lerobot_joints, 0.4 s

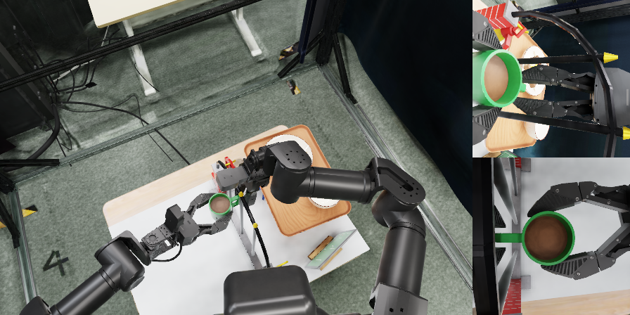R joints -78 -32 79 -112 -12 61 76, 418 0 250, -8 24 -97, 95 32 0, 27. L joints -9 70 -37 -130 52 11 -6, 400 61 249, 52 -78 -36, -83 -55 0, 68. Camera 17 39 1359, 44 -3 -90, -11 -99 -2
{"right_j1.pos": -78.2, "right_j2.pos": -32.3, "right_j3.pos": 78.7, "right_j4.pos": -112.3, "right_j5.pos": -11.5, "right_j6.pos": 61.2, "right_j7.pos": 76.2, "right_grip.pos": 25, "left_j1.pos": -9.4, "left_j2.pos": 70.1, "left_j3.pos": -36.9, "left_j4.pos": -129.7, "left_j5.pos": 51.9, "left_j6.pos": 10.9, "left_j7.pos": -6.2, "left_grip.pos": 63}

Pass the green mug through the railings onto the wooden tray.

{"right_j1.pos": -78.2, "right_j2.pos": -32.3, "right_j3.pos": 78.7, "right_j4.pos": -112.3, "right_j5.pos": -11.6, "right_j6.pos": 61.2, "right_j7.pos": 76.2, "right_grip.pos": 26, "left_j1.pos": -11.0, "left_j2.pos": 67.5, "left_j3.pos": -37.6, "left_j4.pos": -129.7, "left_j5.pos": 51.3, "left_j6.pos": 13.5, "left_j7.pos": -5.8, "left_grip.pos": 25}
